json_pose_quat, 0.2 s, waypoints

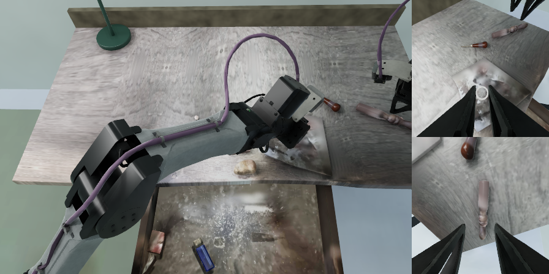R 473 -398 84, 3 8 -100, 90 -44 0, 47. L 406 -143 87, 49 -56 -67, -75 -66 1, 20. Camera 19 29 672, 50 7 -86, 5 -100 -5
{"right": {"position": [0.473, -0.398, 0.084], "rotation": [0.024, -0.849, -0.527, -0.034], "gripper": 0.047}, "left": {"position": [0.406, -0.143, 0.087], "rotation": [0.171, 0.833, -0.375, 0.370], "gripper": 0.020}}

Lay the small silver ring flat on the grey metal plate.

{"right": {"rotation": [0.023, -0.849, -0.527, -0.034], "gripper": 0.048}, "left": {"position": [0.400, -0.155, 0.053], "rotation": [0.165, 0.832, -0.400, 0.348], "gripper": 0.016}}
